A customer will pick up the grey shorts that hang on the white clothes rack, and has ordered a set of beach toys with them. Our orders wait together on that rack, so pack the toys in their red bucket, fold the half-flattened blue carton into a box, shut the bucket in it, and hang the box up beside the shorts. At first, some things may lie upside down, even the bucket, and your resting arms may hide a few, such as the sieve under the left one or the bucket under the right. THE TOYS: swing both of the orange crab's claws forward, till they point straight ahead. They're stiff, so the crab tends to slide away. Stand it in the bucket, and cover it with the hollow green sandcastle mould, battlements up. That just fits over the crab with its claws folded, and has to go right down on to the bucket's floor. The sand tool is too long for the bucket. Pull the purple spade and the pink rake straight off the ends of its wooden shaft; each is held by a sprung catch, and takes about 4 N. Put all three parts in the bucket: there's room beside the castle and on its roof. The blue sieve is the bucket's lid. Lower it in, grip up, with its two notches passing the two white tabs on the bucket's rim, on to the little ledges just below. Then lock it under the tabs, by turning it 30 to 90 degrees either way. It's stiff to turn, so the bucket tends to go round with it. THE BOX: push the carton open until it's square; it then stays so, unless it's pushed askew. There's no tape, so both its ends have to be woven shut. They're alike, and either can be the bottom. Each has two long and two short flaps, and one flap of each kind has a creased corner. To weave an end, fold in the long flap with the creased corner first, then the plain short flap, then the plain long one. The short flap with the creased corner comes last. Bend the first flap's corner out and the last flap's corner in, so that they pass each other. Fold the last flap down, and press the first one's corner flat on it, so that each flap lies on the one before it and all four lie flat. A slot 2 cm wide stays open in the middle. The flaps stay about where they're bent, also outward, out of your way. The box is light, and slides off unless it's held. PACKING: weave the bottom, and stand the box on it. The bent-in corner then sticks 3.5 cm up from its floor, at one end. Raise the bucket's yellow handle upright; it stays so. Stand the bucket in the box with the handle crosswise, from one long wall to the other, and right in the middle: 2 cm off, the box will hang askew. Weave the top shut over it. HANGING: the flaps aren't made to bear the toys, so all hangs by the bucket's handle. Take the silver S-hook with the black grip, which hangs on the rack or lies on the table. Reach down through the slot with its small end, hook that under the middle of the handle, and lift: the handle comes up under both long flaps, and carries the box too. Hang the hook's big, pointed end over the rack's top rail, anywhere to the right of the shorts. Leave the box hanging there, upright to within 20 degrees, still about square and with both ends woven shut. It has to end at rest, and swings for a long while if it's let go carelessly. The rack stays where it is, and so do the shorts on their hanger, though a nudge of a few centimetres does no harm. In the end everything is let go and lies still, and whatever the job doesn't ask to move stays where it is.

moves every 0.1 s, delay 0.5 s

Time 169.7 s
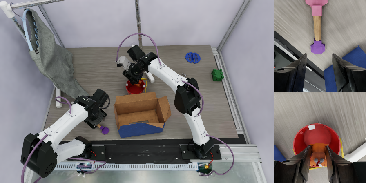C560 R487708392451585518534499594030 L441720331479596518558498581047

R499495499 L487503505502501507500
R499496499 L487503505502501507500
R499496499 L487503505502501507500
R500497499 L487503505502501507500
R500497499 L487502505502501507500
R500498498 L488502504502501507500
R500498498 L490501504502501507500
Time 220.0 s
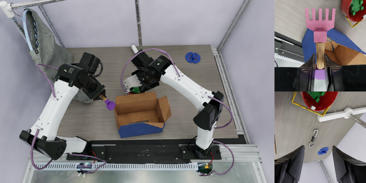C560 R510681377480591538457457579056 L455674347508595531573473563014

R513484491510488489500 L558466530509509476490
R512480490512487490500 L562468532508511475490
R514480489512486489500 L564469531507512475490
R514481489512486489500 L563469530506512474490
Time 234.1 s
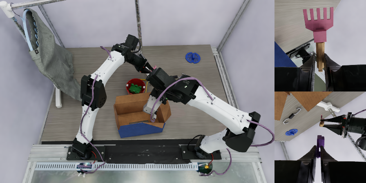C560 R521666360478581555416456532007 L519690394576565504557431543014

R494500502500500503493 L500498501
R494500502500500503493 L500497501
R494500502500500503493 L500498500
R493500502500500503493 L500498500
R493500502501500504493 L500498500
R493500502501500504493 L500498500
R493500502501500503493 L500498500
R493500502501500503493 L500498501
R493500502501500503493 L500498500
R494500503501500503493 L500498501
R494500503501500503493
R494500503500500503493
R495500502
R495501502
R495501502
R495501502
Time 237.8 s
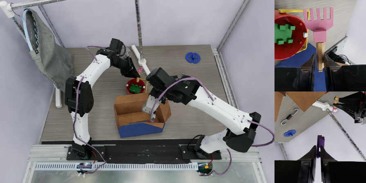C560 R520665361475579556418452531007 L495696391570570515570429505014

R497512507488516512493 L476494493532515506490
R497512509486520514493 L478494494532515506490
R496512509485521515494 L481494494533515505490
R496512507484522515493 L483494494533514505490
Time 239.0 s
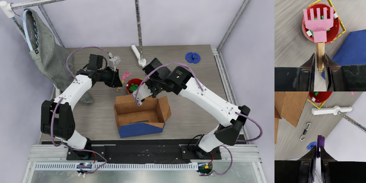C560 R517671366472584547448446566007 L472699381568562539568466436014

R479521522484519515494 L497488493533513505490
R478522524484519515494 L497488493533513505490
R477525525484519515494 L497488493533512505490
R475525526485518516494 L497487493532512505490
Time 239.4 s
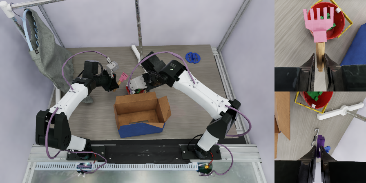C560 R514675371471586541469451581007 L468699379569556546562487423014

R474527527485518516494 L498490495523508503490
R473528528484517516494 L500492498514504501490
R479519520488513513494 L502494500507502500490
R480518518489512512494 L502498498504502499490
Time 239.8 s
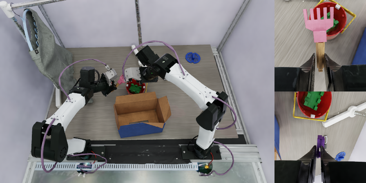C560 R508682378468588535491461591007 L465698376571548552554511417014

R483516514490510511494 L502499498503502499490
R482514516491510511494 L502499497503502499490
R487513514492507509494 L502499497503502499490
R491514511493506506494 L502499497503502499490
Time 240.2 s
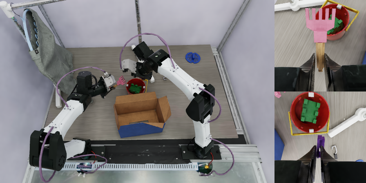C560 R501691387463588529512474596007 L464696375572541556548528417014

R493512509494505505494 L503499497503502499490
R493510509495504505494 L503499497503502499490
R494510508495504504494 L503499497503502499490
R495510508495503503494 L503499497503502499490
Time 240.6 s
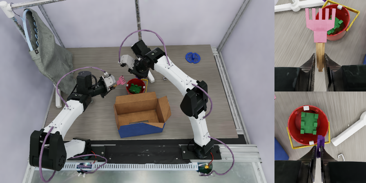C560 R497696391458587526524483596007 L464696375572541556548529417014

R496509507496503503494 L503499497503502499490
R496509506495502503494 L502499497503502499490
R498510505495503502494 L502499497
R498508505496502502494 L502497498
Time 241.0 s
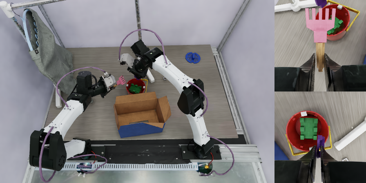C560 R495700393456587524530489595007 L464696375572541556548529417014

R500507502496501501494 L502497499
R501505500497500501494 L501498499
R501503500 L501499498
R502503499 L501499498
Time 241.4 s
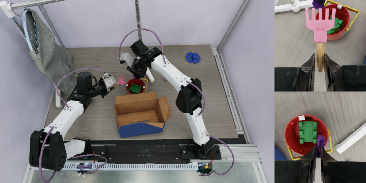C560 R493702395455586523533492594007 L464697375572540556548530417014

R502503500 L501499498
R502503500 L501499498
R502503500 L501499498
R502503500 L501499498
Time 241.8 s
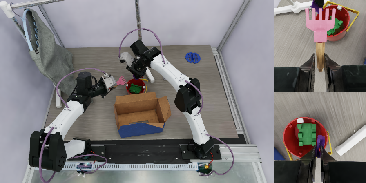C560 R493703396455586522534494594007 L464696375573539556547531418014

R502503500 L501499499
R502503500
R501503499
R500503498
R499503498
R499503498
R500503498
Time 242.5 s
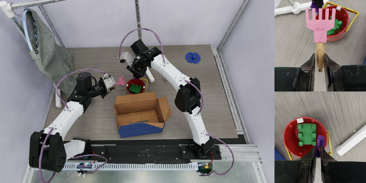C560 R493703397454586522535495594007 L464696375573538556547531418014

R500503498
R500502498
R500502498
R500502498
R500502498
R500502498
R500502498
R500502498
R500502498
R500502498
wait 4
R502507498496502496494
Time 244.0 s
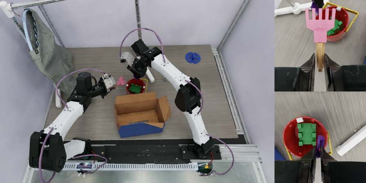C560 R493703397454586521535496594007 L464696375573538556547531418014

R504514497492503493494
R502513498493502494494
R502511496495500496494
R503509496498500498494
R501505500502499500494
R500509502
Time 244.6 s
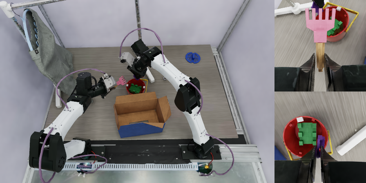C560 R493704397455587520535497594007 L464696375573538556547531418014

R500508503503499501494
R499499507505499502494
R499494511506498503494
R501492513506498503494
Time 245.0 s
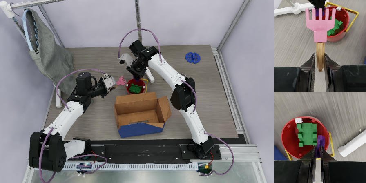C560 R493708397458590516536500593007 L464696375573538556547531418014

R503495513505498502494
R503500510504500502494
R501505506503501502494
R500510504503501501494
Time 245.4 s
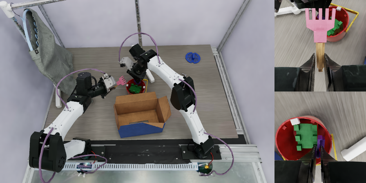C560 R493715396460591514535502593007 L464696375573538556547531418014

R500510504503501501494
R499505505504501502494
R499503505505501502494
R499499505504501502494
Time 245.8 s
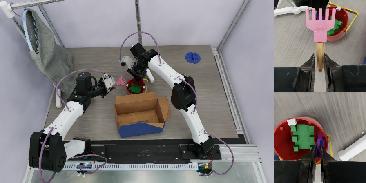C560 R494715398459590515535501594007 L464696375573538556547531418014

R499497505505501502494
R499494505505501502494
R500497504505501502494
R501498502504500501494
